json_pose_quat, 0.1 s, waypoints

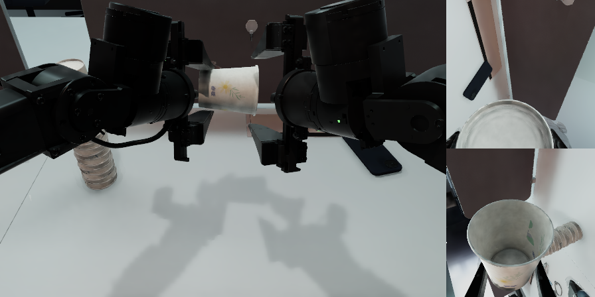R 376 -32 326, 80 42 -42, -47 1 -88, 88. L 422 32 301, 79 -44 -42, 47 0 88, 61. Camera -34 11 583, 76 0 -65, 0 -100 0
{"right": {"position": [0.376, -0.032, 0.326], "rotation": [0.488, -0.668, 0.514, -0.225], "gripper": 0.088}, "left": {"position": [0.422, 0.032, 0.301], "rotation": [0.489, 0.673, 0.509, 0.220], "gripper": 0.061}}

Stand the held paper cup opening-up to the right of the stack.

{"right": {"position": [0.417, -0.013, 0.305], "rotation": [0.486, -0.669, 0.515, -0.226]}, "left": {"position": [0.422, 0.032, 0.302], "rotation": [0.490, 0.673, 0.508, 0.220], "gripper": 0.051}}
